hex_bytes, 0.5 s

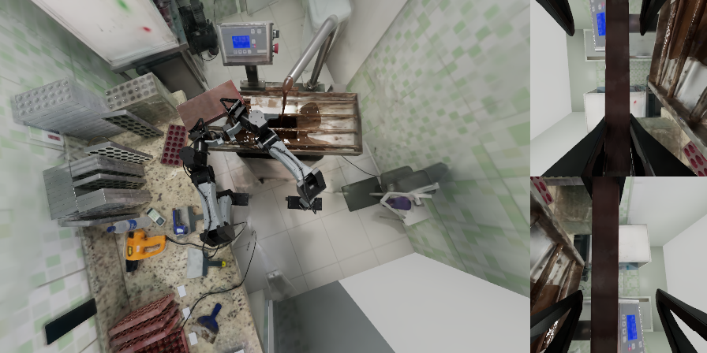R -182 595 369, -81 0 58, -1 -100 0, 92. L -291 606 309, 1 2 100, 0 100 -2, 24. Camera 957, -3 99 12, 100 3 0

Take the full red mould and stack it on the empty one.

80380B7FD7FE8007F710D8037FD800800800800FFF
